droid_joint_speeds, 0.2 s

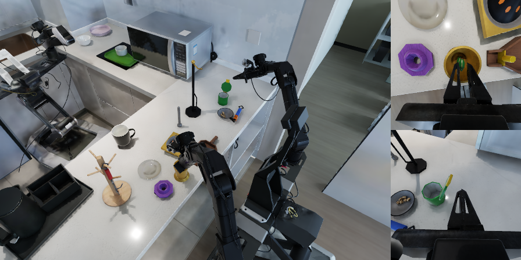R joints -39 137 -105 11 57 -38, 506 -547 138, 80 43 -40, 46 -89 -3, 0. L joints -30 113 -72 19 8 -21, 376 144 93, 46 -11 -88, -13 -99 5, 15. Camera -49 611 996, 41 -55 -73, -80 -60 1

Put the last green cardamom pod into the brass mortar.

[0.24, 0.03, 0.21, -0.53, -0.21, 0.35, 1.00, 0.00, 0.00, 0.00, 0.00, 0.00, 0.00, 0.74]
